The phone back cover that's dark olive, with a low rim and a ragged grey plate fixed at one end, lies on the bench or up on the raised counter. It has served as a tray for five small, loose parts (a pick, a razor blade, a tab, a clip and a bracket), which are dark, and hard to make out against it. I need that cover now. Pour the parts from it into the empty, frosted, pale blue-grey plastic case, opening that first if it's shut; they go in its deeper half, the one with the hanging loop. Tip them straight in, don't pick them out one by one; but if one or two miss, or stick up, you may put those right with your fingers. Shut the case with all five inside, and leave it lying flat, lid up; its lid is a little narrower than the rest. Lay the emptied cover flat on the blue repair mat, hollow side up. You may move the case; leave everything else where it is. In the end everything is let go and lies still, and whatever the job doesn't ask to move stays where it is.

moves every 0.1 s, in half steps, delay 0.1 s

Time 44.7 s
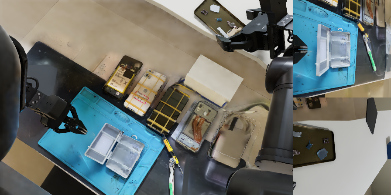C570 R552661364447557562576500565105e545612253 L454702297562571467453500412000e350611312

R491504512500498500488
R493502511
R497500507500500500469
R499500503500500500470
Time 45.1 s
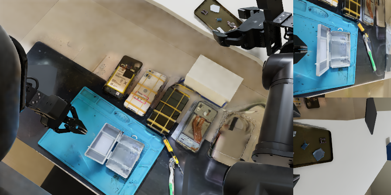C570 R551662366446557562575500566084e545612255 L454702297562571467453500412000e350611312

R502502499500500500478
R501504497499500498486
R502504499497500499486
R502502499498500501486
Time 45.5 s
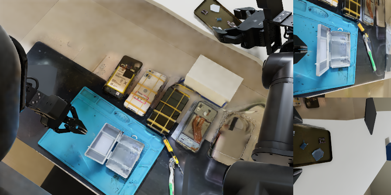C570 R551662366446557562575500566077e545612255 L454702297562571467453500412000e350611312

hold
hold
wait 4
R497476492
R496448486
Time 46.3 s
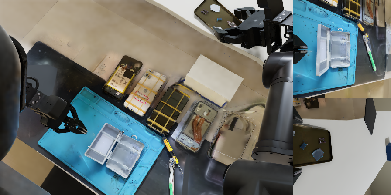C570 R551661365446558561576502565077e545612252 L454702297562571467453500412000e350611312

R488454465
R479478444
R478500434502498499490
R476498435
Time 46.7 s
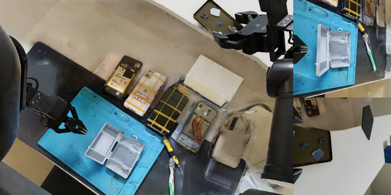C570 R548656355446558561575501566077e549616240 L454702297562571467453500412000e350611312

R478496434502496499490
R478500434
R479502436
R478504434
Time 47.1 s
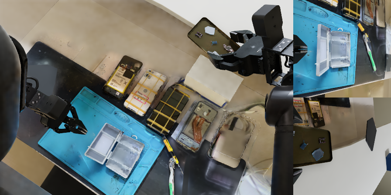C570 R544657341445558560574501567077e550618225 L454702297562571467453500412000e350611312

R478506434
R478510434503498501490
R478516434
R480518437e486504436
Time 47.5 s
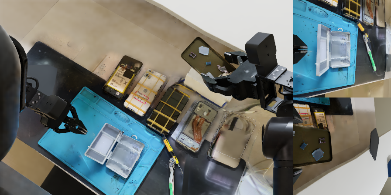C570 R539660327444558560574501568077e550619211 L454702297562571467453500412000e350611312

R478520438502498499490e484504440
R478524438
R479528440502498499490
R480530442
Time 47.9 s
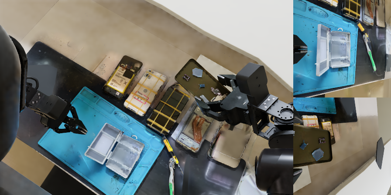C570 R536665316444558559573501568077e548619200 L454702297562571467453500412000e350611312

R481532443
R479534444500498500490
R481536446
R482538448
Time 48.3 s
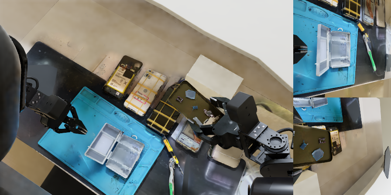C570 R532673303443558559572501569077e545617189 L454702297562571467453500412000e350611312

R484542448
R484544448501498502490
R484544448
R484544451
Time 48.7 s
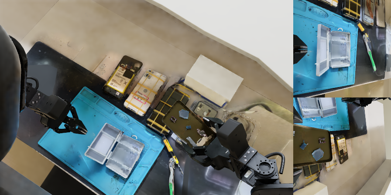C570 R529681293442558558571501570077e542616183 L454702297562571467453500412000e350611312

R484544451
R484544451502498499490
R484540456
R489524474
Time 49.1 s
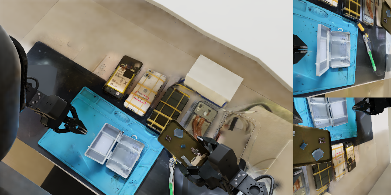C570 R525692281442558557571500571077e538616179 L454702297562571467453500412000e350611312

R490518480
R491518482
R490520480
R490514485
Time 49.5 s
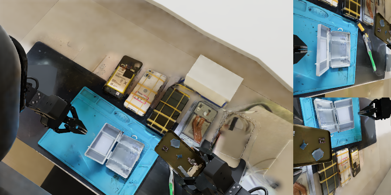C570 R524697276442558557571501571077e537616177 L454702297562571467453500412000e350611312

R494510490
R495506492
R494506494
R494506494
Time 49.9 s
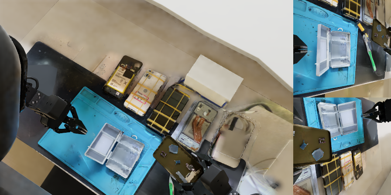C570 R523699274442558557571501571077e535616177 L454702297562571467453500412000e350611312

R494506494
R495504496
hold
R498496504
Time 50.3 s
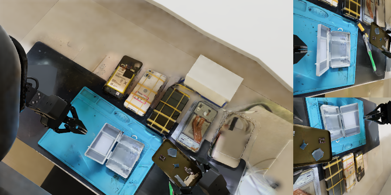C570 R522701272442558557571501571077e535616176 L454702297562571467453500412000e350611312

R499496506
R499496506
R500496504
R500496504
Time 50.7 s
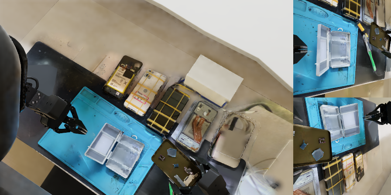C570 R522701272442558558571500571077e535616176 L454702297562571467453500412000e350611312

R500498504
hold
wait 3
R472510504497488495490
R443520507494478490490
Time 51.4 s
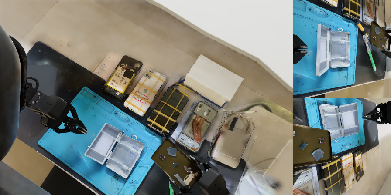C570 R521701272442558557570500572077e535617177 L454702297562571467453500412000e350611312

R438516510496478490490
R438514510495478489490
R434518511494476487490
R442512513496480490490
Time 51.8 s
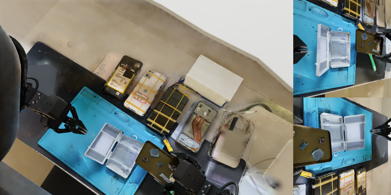C570 R509706274439566544557498582077e535619179 L454702297562571467453500412000e350611312

R469498510495486484490
R489484509494488475490
R494480509495490480490
R493484504496494486490
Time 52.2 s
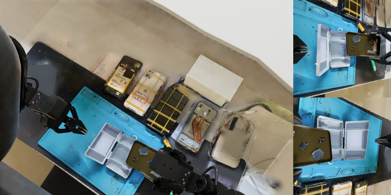C570 R504705276446577534547494588077e535620181 L454702297562571467453500412000e350611312

R495488503497494488490
R497490502498494489490
R498490504498496489490
R498490504497496488490
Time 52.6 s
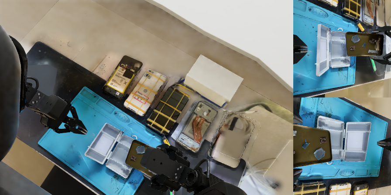C570 R503703277452582531544492589077e536619181 L454702297562571467453500412000e350611312

R495490503497496488490
R495490503497496488490
R494488506503492486490
R494486509510490482490
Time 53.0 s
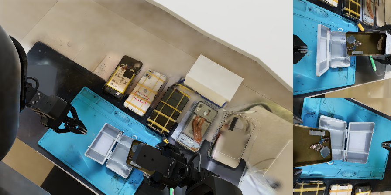C570 R503701278459586529539488591077e536619181 L454702297562571467453500412000e350611312

R496490509520490483490
R491490508527486486490
R492494503528484485490
R490494504528486485490
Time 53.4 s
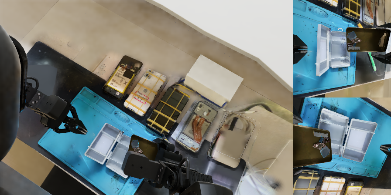C570 R502699281466585541530469590077e538617180 L454702297562571467453500412000e350611312

R489496502527486486490
R488496503528484488490
R491498501528482485490
R492500498528484485490
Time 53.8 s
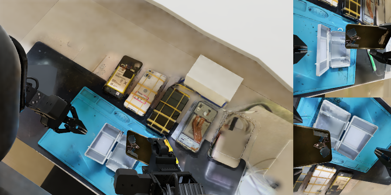C570 R500697283470576558513444581077e539614178 L454702297562571467453500412000e350611312

R489500497527484486490
R491502496527484486490
R495502496514490492490
R499506494
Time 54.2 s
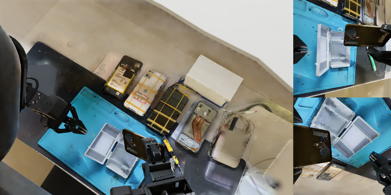C570 R498696283470568567500430571077e539613177 L454702297562571467453500412000e350611312

Re492502495
hold
R503502498
R503502498
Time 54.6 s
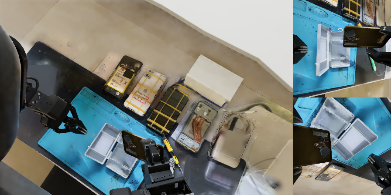C570 R498696283470568567500430571077e539613176 L454702297562571467453500412000e350611312

hold
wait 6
R496498500513494494490
R490498499526488489490
R486502492528484488490
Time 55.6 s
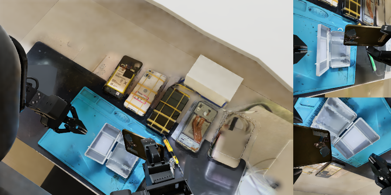C570 R498696284470564571495425566077e539613176 L454702297562571467453500412000e350611312

R488504491527484486490
R490504492528486485490
R489502490528486485490
R490502487527486486490
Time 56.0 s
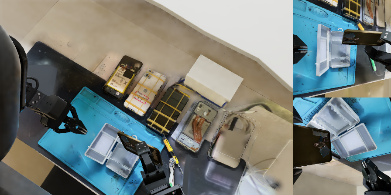C570 R496696283468549581477413544077e538613175 L454702297562571467453500412000e350611312

R491502489527488486490
R492504491525490487490
R492504491523490488490
R493504493523492488490
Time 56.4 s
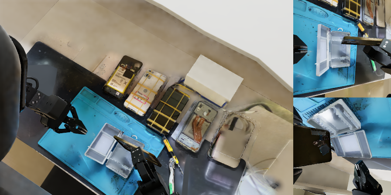C570 R495696281465538586466409526077e536615175 L454702297562571467453500412000e350611312

R494504494523494488490
R493504493522496486490
R495504492522498486490
R491504489523498488490
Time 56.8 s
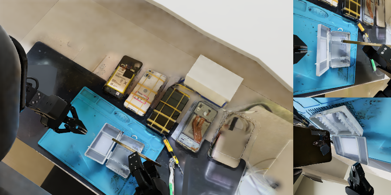C570 R494696280465524591455411506077e531618175 L454702297562571467453500412000e350611312

R493506488523500488490
R493508488523500488490
R491508489523500488490
R496506493513500494490
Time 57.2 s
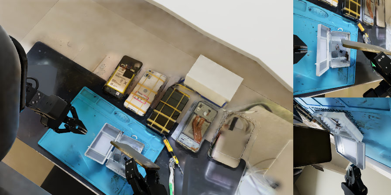C570 R493697278466511594447416490077e525622175 L454702297562571467453500412000e350611312

R497504499
hold
hold
hold
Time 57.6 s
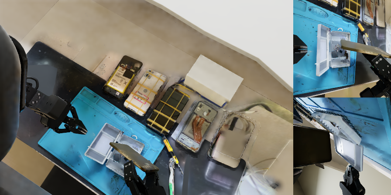C570 R492697278466510594447416489077e525622175 L454702297562571467453500412000e350611312

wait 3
R519496488487502510490
R538494478475504520490
R545490474471504521490
R541488475472504522490
R535490476472504522490
